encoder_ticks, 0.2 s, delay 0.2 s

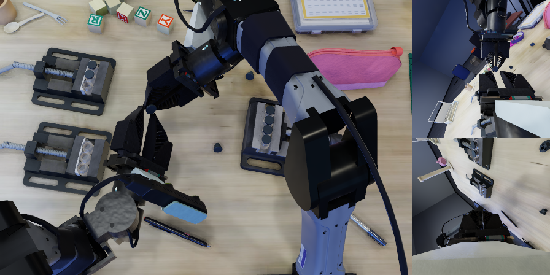R joints 21 121 104 -73 -54 21, 322 43 162, -29 75 -60, -12 -65 -75, 11. L joints -56 90 11 79 -45 48, 295 45 162, 98 -19 -1, -13 -64 -76, 31. Camera 8 -2 859, 33 -7 -94, -1 -100 7
2289,3421,3231,1213,1438,2285,11,1410,3073,2171,2947,1538,2600,31

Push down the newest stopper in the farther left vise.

2289,3421,3231,1213,1438,2285,0,1410,3084,2181,2961,1541,2603,32
